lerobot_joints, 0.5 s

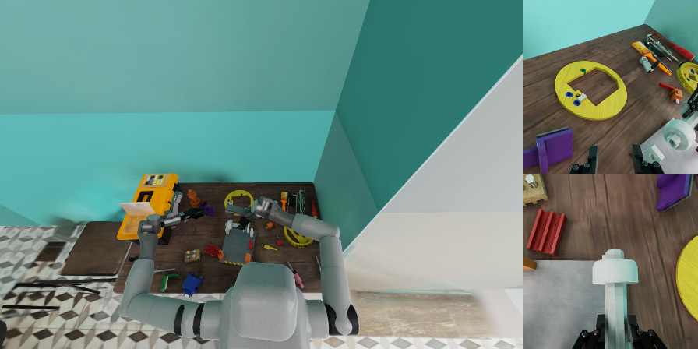R joints 83 10 -93 -72 55 48 32, 457 140 128, 7 50 -86, 99 -13 0, 24. L joints -24 64 18 -76 -52 33 -59, 518 349 185, 51 -73 -45, -67 -67 33, 36. Camera -48 -1 1192, 64 1 -77, 0 -100 -1
{"right_j1.pos": 82.7, "right_j2.pos": 9.6, "right_j3.pos": -92.7, "right_j4.pos": -72.4, "right_j5.pos": 55.3, "right_j6.pos": 48.1, "right_j7.pos": 31.5, "right_grip.pos": 34, "left_j1.pos": -24.2, "left_j2.pos": 64.1, "left_j3.pos": 18.4, "left_j4.pos": -75.6, "left_j5.pos": -51.7, "left_j6.pos": 32.6, "left_j7.pos": -59.3, "left_grip.pos": 52}

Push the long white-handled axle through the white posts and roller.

{"right_j1.pos": 82.8, "right_j2.pos": 9.3, "right_j3.pos": -92.9, "right_j4.pos": -72.0, "right_j5.pos": 55.3, "right_j6.pos": 48.1, "right_j7.pos": 31.8, "right_grip.pos": 0, "left_j1.pos": -24.5, "left_j2.pos": 68.7, "left_j3.pos": 18.9, "left_j4.pos": -75.3, "left_j5.pos": -49.9, "left_j6.pos": 31.5, "left_j7.pos": -64.9, "left_grip.pos": 52}
